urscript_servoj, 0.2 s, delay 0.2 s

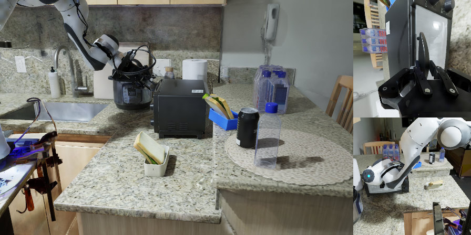R joints 55 40 -3 -96 -73 126 30, 563 473 196, 77 -31 -56, -56 10 -82, 26. Camera 516 -901 512, 12 94 -33, 99 -12 0
servoj([0.9615, 0.6944, -0.0475, -1.6679, -1.2679, 2.1988, 0.5309])
rq_move(177)

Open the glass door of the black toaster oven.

servoj([1.0997, 0.7423, -0.0966, -1.7075, -1.4065, 2.0523, 0.7666])
rq_move(255)
